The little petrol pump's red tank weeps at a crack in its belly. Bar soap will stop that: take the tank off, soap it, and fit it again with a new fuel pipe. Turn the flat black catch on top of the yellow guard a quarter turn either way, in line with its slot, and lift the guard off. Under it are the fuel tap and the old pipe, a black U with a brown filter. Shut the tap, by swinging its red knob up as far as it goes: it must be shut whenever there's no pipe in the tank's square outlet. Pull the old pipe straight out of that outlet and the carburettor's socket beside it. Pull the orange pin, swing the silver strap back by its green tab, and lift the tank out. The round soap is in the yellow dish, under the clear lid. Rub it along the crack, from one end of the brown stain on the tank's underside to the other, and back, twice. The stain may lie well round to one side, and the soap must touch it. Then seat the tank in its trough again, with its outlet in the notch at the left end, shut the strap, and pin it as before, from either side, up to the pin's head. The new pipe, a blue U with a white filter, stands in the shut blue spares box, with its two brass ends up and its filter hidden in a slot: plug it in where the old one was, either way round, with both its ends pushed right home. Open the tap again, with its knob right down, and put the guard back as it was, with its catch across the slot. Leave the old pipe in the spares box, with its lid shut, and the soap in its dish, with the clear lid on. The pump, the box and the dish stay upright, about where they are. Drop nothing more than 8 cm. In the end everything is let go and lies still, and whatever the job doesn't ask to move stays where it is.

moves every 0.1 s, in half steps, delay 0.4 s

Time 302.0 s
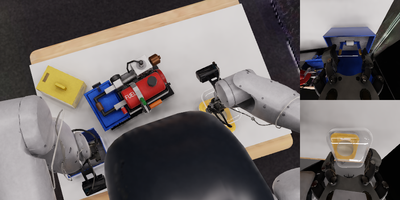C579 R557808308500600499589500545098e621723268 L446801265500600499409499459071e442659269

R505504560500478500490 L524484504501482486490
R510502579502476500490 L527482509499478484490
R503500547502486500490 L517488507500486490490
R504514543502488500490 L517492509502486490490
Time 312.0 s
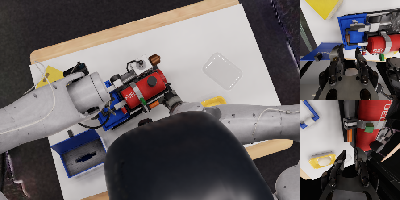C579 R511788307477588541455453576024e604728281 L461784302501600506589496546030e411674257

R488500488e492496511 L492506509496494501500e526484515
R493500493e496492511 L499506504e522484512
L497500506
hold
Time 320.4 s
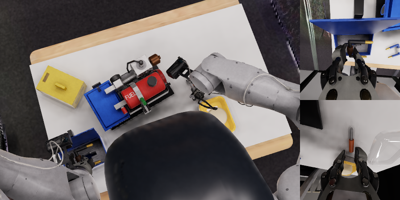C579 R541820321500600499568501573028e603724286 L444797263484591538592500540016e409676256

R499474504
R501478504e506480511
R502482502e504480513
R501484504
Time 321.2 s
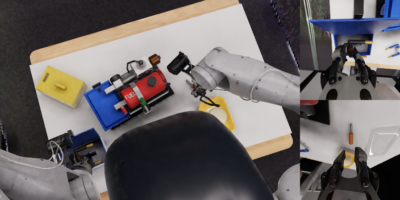C579 R541809321499600500568501573028e606718288 L444797263484591538592500540016e409676256

Re499492508
Re499492508
R502498502
hold
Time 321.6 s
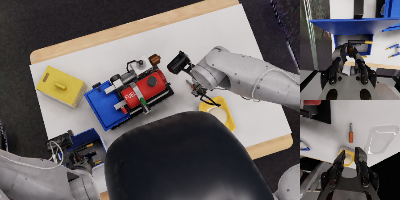C579 R541807321500600500568500573028e607717288 L444797263484591538592500540016e409676256

hold
hold
hold
R490472498504492501500
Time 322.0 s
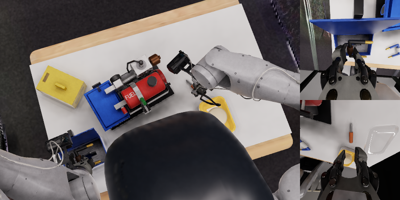C579 R541807321500600500568500573028e607716289 L444797263484591538592500540016e409676256

R481444494508484501500
R482448497508484501500
R479450492511480504500
R472444487515472505500
R476456489511478504500
R474470489512478502500e500478512
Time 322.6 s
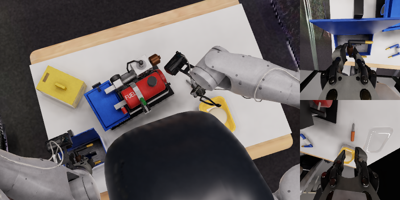C579 R538801320499600503563499577028e608714289 L444797263484591538592500540016e409676256

R470476486516470503500e497478514
R458476484517464505500 L495518505502500500490
R459480482517464505500 L492536511
R459482480517464505500 L491544504
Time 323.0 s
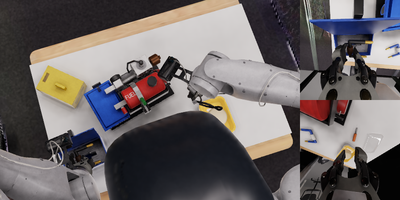C579 R533792318495599511551493586028e610711290 L444797263484591538592500540016e409676256

R457484478517464505500 L494544499
R457484480517464505500 L497532495
R457484480517464505500 L499520496
R457484480517464505500 L501510496500500500514
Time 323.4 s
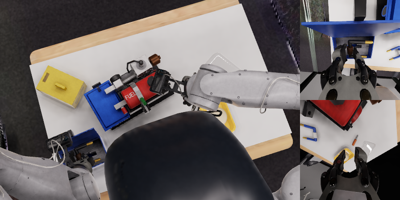C579 R526787316488597521529483594028e609708292 L443801265484591539592499540016e410679257

R457484478517464505500 L501504496500500500514
R457484478517464505500 L500500498500500500512
R457484480517466505500
R459484480517466505500 L500470500
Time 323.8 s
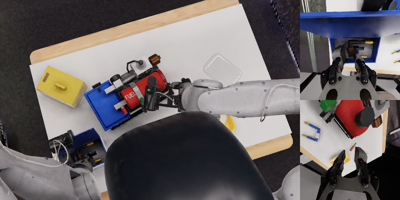C579 R517784312478593529506471596028e608708293 L442807265483591539592499540017e411684257

R459484480517466505500 L500440500
R474490485509478504500 L497452504
R476492487510480502500 L495452507498510502500
R472488489514476503500 L492438509493518505500
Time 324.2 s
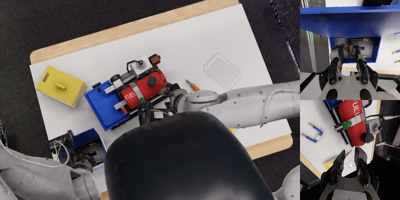C579 R509781308466588534484459590028e607708294 L443806264484591539592499540029e411683257

R472490485511478504500 L492440513495516503500
R467500490511478504500 L493442517495522503471
R459508492514474503500 L491436517491532504471
R460526505508484501500 L487438526493536507483
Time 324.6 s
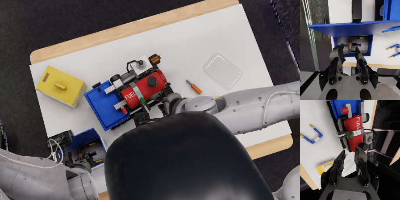C579 R503778306458583536470450582028e605708294 L443796264485591538593500536029e410673256

R466540516 L485448528493536507500
R474512530489500492500 L487466524491536506500
R475478534478500486500 L487476524490534508500
R468450553476500485500 L485484524490534508500
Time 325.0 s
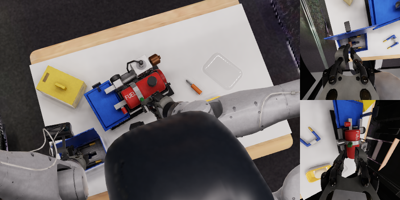C579 R497778304450579535460443572028e603708296 L443786266490593535598502520000e412657255

R469452555474500485500e454478526 L487488526493536507500
R469458559474502485500e445482524 L485490526493536507500
R467466559475502483500 L485490524491534506500
R461472566478502486500 L485490524491534506500
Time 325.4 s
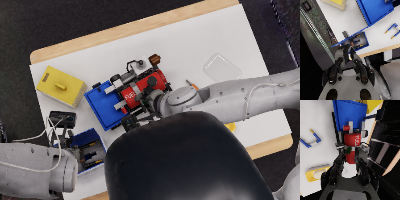C579 R491780307456587523454456577028e596707299 L442778271497596529599507490000e421642253

R456476571482502488500 L485490524491534506500
R458492572485502491500 L485492524491534506500
R456504571489502492500 L487494524493534507500
R472506543495502495500 L489496516497520506500
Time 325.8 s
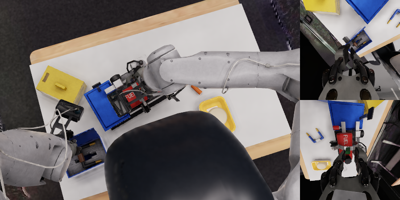C579 R486774317467594504450479584028e585703304 L441777275501597523593508464000e429637254

R473514538494500497500 L489498516495520505500
R470526543493498497500 L491498517491530504500
R480494533 L489502524491536506500
R490454508 L488508520491534506500
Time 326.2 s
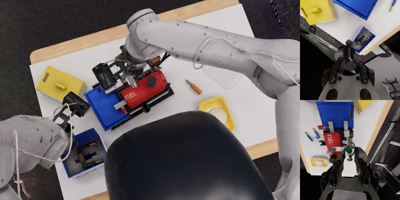C579 R479773329473596494450491586028e569700306 L439776279502599516581507442000e434635255

R510440500 L488512518491530506500
R525448499 L489514514493524505500
R531462498e539466511 L492514513493520503500
R520474500e525470507 L495510507495512503500
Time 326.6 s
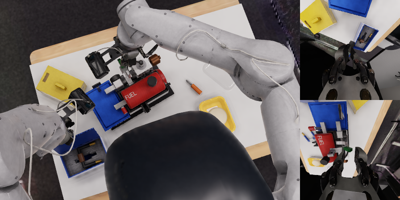C579 R475773335475596490449496586028e561699306 L438776283503600510566505425000e438636257

R522488502 L495512507497510504500
R523496498 L495514505498512502500
R521498496 L495514505498510502500
R519498497 L495512505498508502500
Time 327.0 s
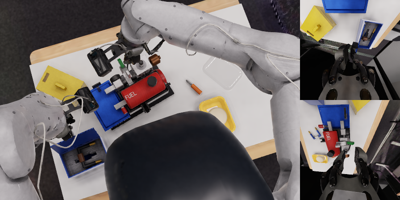C579 R479764334475596490449495586028e566694308 L437778285502600504553503415000e441639260

R517498497 L495510503498508502500
R517498497 L495510503498506502500
R517500497e514484503 L495510503498506502500
R514500499e514482503 L495510503498506502500
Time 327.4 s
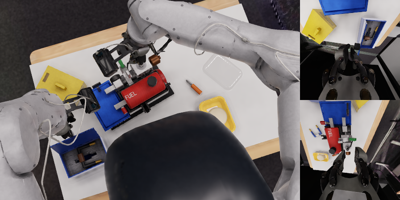C579 R482763334475596491449495586028e570692308 L437780287501600502546502411000e442641262

R510498502 L498506502
R504498501
hold
hold
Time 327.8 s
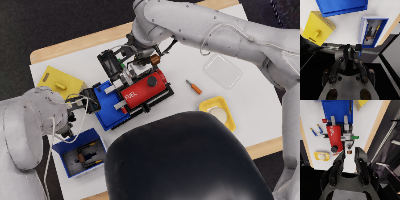C579 R485763333475596491449495586028e573690308 L436782288500600501541501409000e442643263

hold
hold
R525512488500502498540 L500514490
R549526477501504494540 L502528480
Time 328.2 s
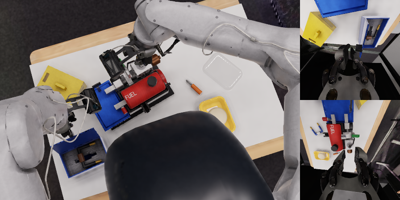C579 R486763333475596491449495586028e575689308 L436783288500600500541500409000e442644264

R546524480501504494540 L502526480
R547526478501504494521 L509504473
R554528473501504494509 L515486464
R565536469501504492500 L520480457
R546524480501502494500 L515486474
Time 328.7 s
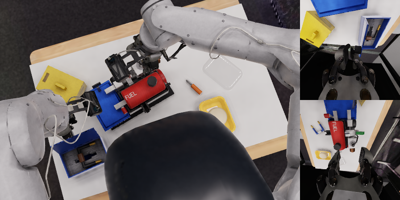C579 R491765330477597492451495587066e579690308 L436786286500600500541501409000e442646264

R545524478499502494500 L515492472
R553528475501504494500 L519496465
R565536469501506492500 L523498453
R547526478501504494500 L518498469
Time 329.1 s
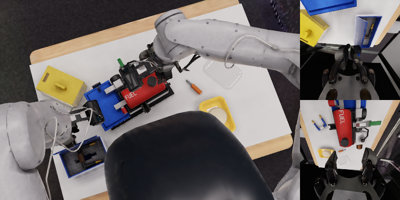C579 R501770325480598494453496588080e588691306 L439784279499600500541500409000e443644264

R545526478501502494500 L516506470
R551532475501504494500 L518512469
R561542469499504494500 L523518455
R543528478 L516512466
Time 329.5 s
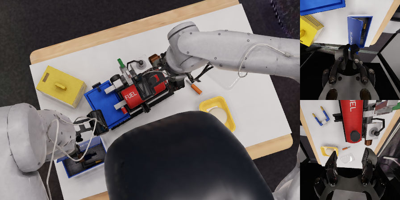C579 R511775321484599495456497590080e595692304 L442784272499600500541500409000e444642263

R543528478499504494500 L516518470
R549534477501504494500 L515528472
R561544469501504492500 L519534463
R541530477501504496500 L513522472
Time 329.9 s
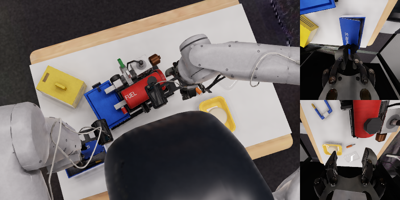C579 R520781316487599496458498591080e602694301 L445786266499600500541501409000e445644264

R539530475499504496500 L510522479
R550536475501504494500 L509526485
R561544467500504492500 L509530483e486536510
R541530475 L506520489e485524505
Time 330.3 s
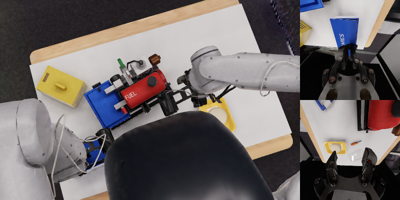C579 R530787312491600498460498592080e607696297 L447791260499600500541501409000e445649266

R541528477499504496500e525516476 L505516493
R548534474501504496500e530516471 L505514497
R559542468501506494500 L505516495
R541530477499504496500 L503510496
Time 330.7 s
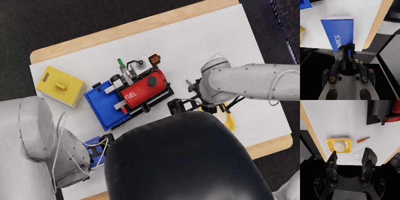C579 R539794307494600498463499593080e613697293 L448796257499600500541500409000e444654268

R537526478499502496500 L502488498
R500500500500500500500 L500500500
R500500500 L500500500
R497498507
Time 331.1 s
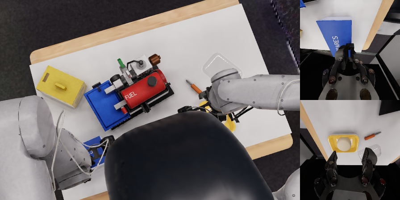C579 R548800303497600500465499594080e617699289 L449798256499600500541500409000e443657269

R506502503
R504502501
hold
hold
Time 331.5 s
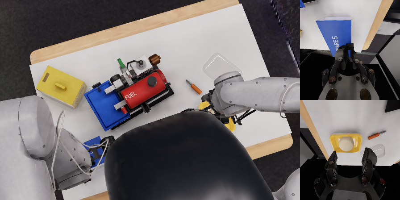C579 R549801302497600499466500594080e618699288 L449798256500600500541500409000e443656269

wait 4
L504470503
L505440507
L523446531
L537466550500496500500
L544478557
L544478559502498500540
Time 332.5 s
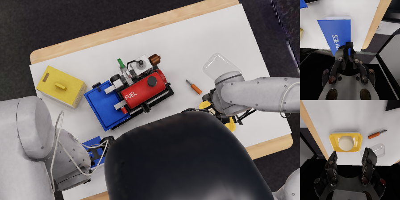C579 R550802302497600499466500594080e619699288 L449794256500600500541500409000e443653268

L546478557502498500540
L546480557502498498530
L546480557502498500511e500494498
L546478557e500498498
